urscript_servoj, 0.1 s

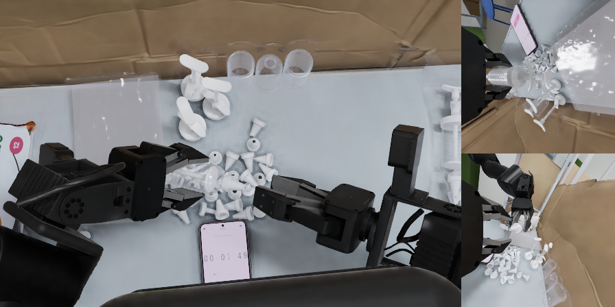R joints 36 -21 1 -131 -57 51 18, 244 -47 191, 41 85 -34, 35 -49 -80, 42. L joints 16 34 -24 -126 147 -6 62, 280 53 155, 15 -69 -71, 89 -21 40, 41. Camera 162 13 920, 18 -1 -98, -8 -100 0
servoj([0.6301, -0.3635, 0.0184, -2.2939, -0.9950, 0.8873, 0.3203]) # right
rq_move(155) # right
servoj([0.2709, 0.5921, -0.4144, -2.1955, 2.5683, -0.1000, 1.0797]) # left
rq_move(157) # left

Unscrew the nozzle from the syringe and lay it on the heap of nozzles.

servoj([0.6077, -0.3607, 0.0330, -2.2667, -1.0061, 0.8906, 0.3455]) # right
servoj([0.2477, 0.5948, -0.4192, -2.1768, 2.5807, -0.0652, 1.0801]) # left
rq_move(255) # left
